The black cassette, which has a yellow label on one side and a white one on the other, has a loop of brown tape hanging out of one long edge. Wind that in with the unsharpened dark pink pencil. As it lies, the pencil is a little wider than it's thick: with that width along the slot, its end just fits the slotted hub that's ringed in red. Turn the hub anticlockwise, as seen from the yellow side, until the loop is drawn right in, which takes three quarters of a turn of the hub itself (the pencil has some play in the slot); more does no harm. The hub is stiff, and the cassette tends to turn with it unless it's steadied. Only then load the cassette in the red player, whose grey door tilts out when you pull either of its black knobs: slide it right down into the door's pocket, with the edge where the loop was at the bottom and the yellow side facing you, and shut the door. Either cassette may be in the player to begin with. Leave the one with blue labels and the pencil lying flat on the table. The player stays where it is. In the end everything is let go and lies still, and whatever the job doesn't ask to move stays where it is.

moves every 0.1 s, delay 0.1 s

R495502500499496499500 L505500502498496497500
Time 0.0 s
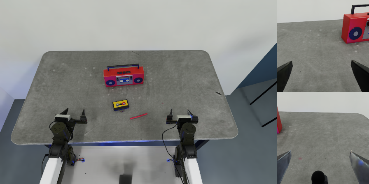C557 R563714361501522597600500499088 L416715360506524597600501494088

R491504501499491499500 L510499504496493495500
R484505501498486498500 L514501507494488491500
R479504501499482497500 L515503510494483488500
R477502502499480496500 L517503510494481487500
R478502502499480496500 L516500511495480486500
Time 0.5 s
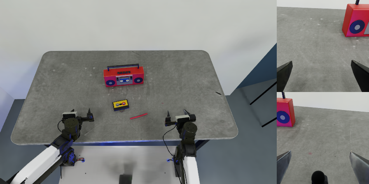C557 R557717361485527595599498516088 L424720362496537593600493507088

R478502502500479496500 L517500511495480485500
R478502502501479496500 L519504509494481486500
R477504502501480496500 L519507507492482486500
R478505501501480496500 L518509507491482487500
R479504501501480497500 L518509506491482488500
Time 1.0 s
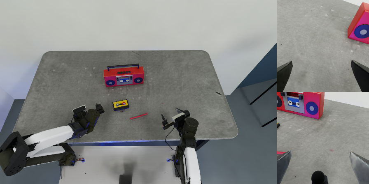C557 R547722361458533584588495546088 L434721367480550584591477535088

R478503501501480497500 L518510505491482488500
R478502502502480496500 L517510505491482489500
R479503501501480496500 L518511505490483489500
R479503501501480497500 L519512504489484488500
R479505500500479497500 L520512503489484488500
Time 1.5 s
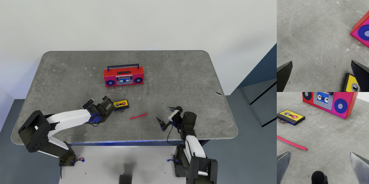C557 R538726361436538567570493571088 L444725372471566569572467561088

R479505500500479497500 L519512503489483489500
R479506499499480497500 L518513503488483490500
R479508497498480497500 L518513503488484490500
R479509497498480497500 L518512502488484490500
R479509496498480498500 L518512502488484490500
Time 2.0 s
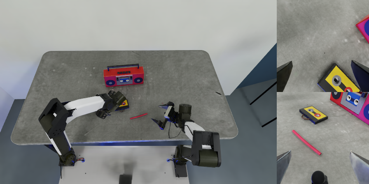C557 R528729362421543543544492589088 L456729376471581550547466582088

R479509496497480498500 L518512502488483490500
R479509496497480498500 L518513502488484490500
R480509495497480498500 L518513501488484490500
R480509494496480498500 L518513501487484491500
R480509494496480498500 L519512501487484491500
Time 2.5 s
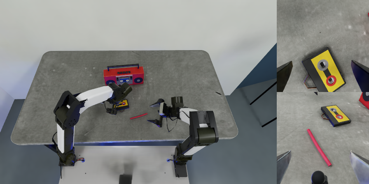C557 R519733363414549516514493599088 L467732381478593531518473595088

R480509493495480498500 L519512501487484491500
R482508493495481498500 L518512501487484491500
R489505493496487500500 L509510498491490495500
R491505493496489500500 L507510497492491496500
R490505494496489499500 L509509498492491496500
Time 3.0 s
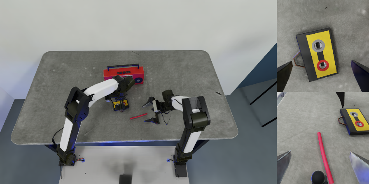C557 R511736363415553491487496599088 L476735384489598514494485599088

R490505494496490499500 L509510499491491496500
R493505494496492499500 L506508497492493497500
R495505494496493499500 L504508496493495498500
R495505495496494499500 L504508496494495499500
R495505495496494499500 L504508496494495499500
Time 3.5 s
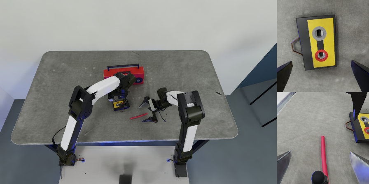C557 R507738362418554479473497596088 L481737385497600506482493598088

R495504495496494499500 L503508496494495499500
R496504495496494498500 L503508497494495499500
R498503494496496499500 L501507496495497500500
R500503494496499499500 L498507494495499501500
R501502495496500500500 L497506494496499502500
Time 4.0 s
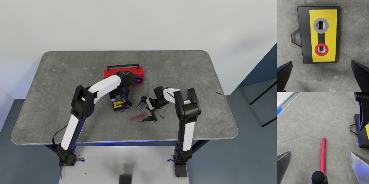C557 R505739362421555472466498594088 L484738386501600502476498597088

R501502495497500500500 L496506495497500502500
R501502496497500500500 L496506495497500502500
R501502496497500500500 L497506495497500502500
R501501497 L497505496497500502500
R500500498 L498503497
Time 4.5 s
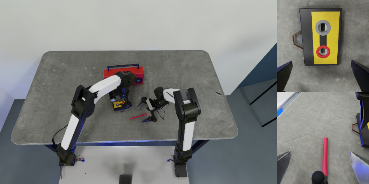C557 R505739361421554471466500594088 L483739385500600500475500597088

hold
hold
hold
R498501500499501500460 L500503500
R497502501499501500460 L500506501
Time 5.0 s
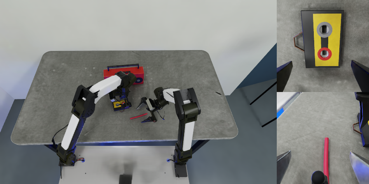C557 R505739361421554471466501594082 L483739385499600499475501597088

R496503502500501500460 L500506501
R495503502500501500473 L501507501
R495504502500502500486 L501508501
R494505502 L501509501
R495503503 L501506501
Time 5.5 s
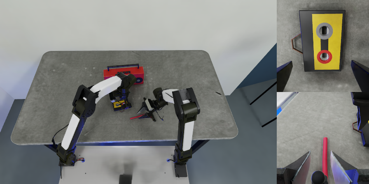C557 R504741361421554472467502595029 L483742385499600499475501597088

R495503503 L501506501
R495505502500502501500 L500508501
R495505502 L500508501
R496505503 L501507501
R496506503 L501506501
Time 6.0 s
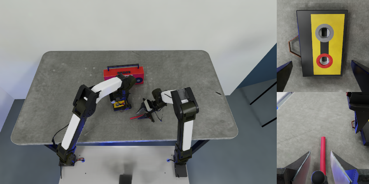C557 R502743362420554473469502595029 L483745385499600499475501597088

R497505502 L501506501
R497505501 L501504500
R498506501501501500500
R498505501
R498505501
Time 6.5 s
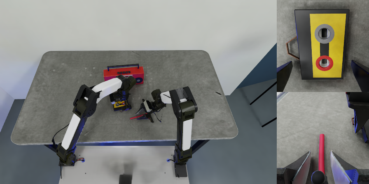C557 R502746362420554474470502595029 L483747385499600499475501597088

R499506501
R499505501
R500508500
R501511500
R500500500500500500500
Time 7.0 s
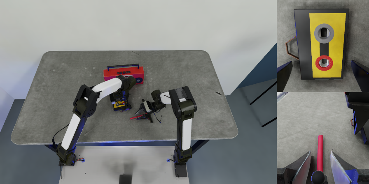C557 R501747362418551474470501595029 L483747385499600499475501597088

R500500500500500500500
hold
hold
hold
R500501501501500499471 L500500500500500500460
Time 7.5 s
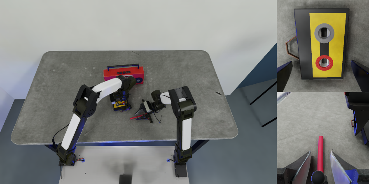C557 R501746362418550473470501595029 L483747385499600499475501597088

R500501501501500499471 L500500501500500500460
R500501501501500499485 L500500501500500500460
R500501500500500499492 L499500500500500500460
R500501500500500499492 L499500501500500500460
R501501500500500499492 L500500501500500500460
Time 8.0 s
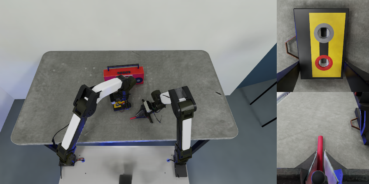C557 R501747362418550474470501595009 L483747385499600499475501597064

R500488500501500500492 L500486500501500499490
R500474501 L499472500
R500467504509500504492 L500465498503500491490
R500469506515500507492 L500466497506500484490
R501476509519500508492 L501474498507500481490
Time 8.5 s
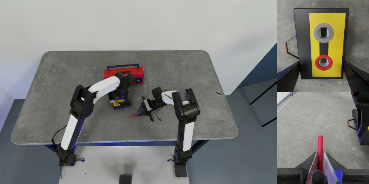C557 R501739363417551477470494595009 L483739384505600501475501597064

R500479512521499509492 L503479501508500480490
R500480512521499509492 L504481500507500480490
R500479511522499510492 L505480501508500479490
R499479511522499510492 L505479501508500479490
R499479511522498510492 L505478502509500479490
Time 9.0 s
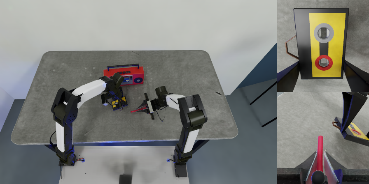C557 R502731368412548493473461588009 L482731381534594509474500596064

R499478511522498510492 L505477502509500479490
R500478510522498510492 L506477501509500479490
R500478510522498510492 L506476501509500479490
R500478510522498510492 L506475501509500478490
R500477510523498510492 L505474501509499478490
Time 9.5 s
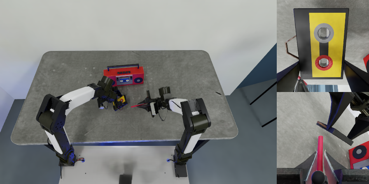C557 R502725372407537507478432570009 L482725380559578519473498596064

R500477510523498509492 L505474501509499478490
R500477510523498509492 L505473501509500478490
R501477509523497509492 L505472501509500478490
R501479508522497509492 L505471501509500478490
R501480507521498508492 L504470500509500477490
